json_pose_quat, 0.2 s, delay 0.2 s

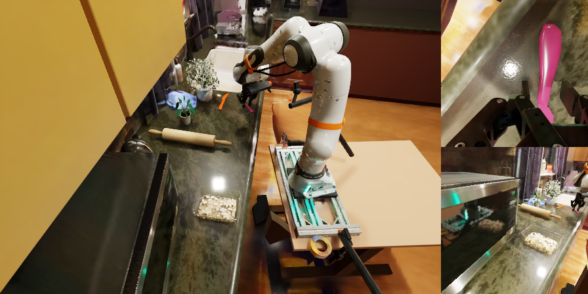R 233 -475 12, 1 -1 -100, 90 44 0, 40. Camera 420 647 841, -2 -69 -73, -100 3 0
{"arm": {"position": [0.233, -0.475, 0.012], "rotation": [0.004, 0.528, 0.849, -0.001], "gripper": 0.040}}

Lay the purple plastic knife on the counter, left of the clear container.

{"arm": {"position": [0.233, -0.474, 0.012], "rotation": [-0.001, 0.528, 0.849, 0.001], "gripper": 0.000}}
